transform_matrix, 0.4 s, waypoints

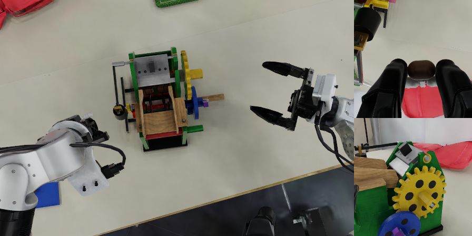R 317 -174 207, 55 83 10, 84 -55 -1, 81. L 327 147 217, 42 -7 -90, -7 99 -11, 18. Camera 149 32 835, 24 -7 -97, -27 -96 0
right matrix: -0.049 0.836 0.547 0.317 -0.093 -0.549 0.831 -0.174 0.994 -0.011 0.104 0.207; gripper: 0.081
left matrix: -0.905 -0.072 0.420 0.327 -0.112 0.991 -0.073 0.147 -0.410 -0.113 -0.905 0.217; gripper: 0.018

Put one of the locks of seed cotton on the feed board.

right matrix: -0.049 0.836 0.547 0.317 -0.095 -0.549 0.830 -0.174 0.994 -0.011 0.106 0.207; gripper: 0.082
left matrix: -0.885 0.134 0.447 0.339 0.117 0.991 -0.065 0.022 -0.451 -0.005 -0.892 0.199; gripper: 0.016
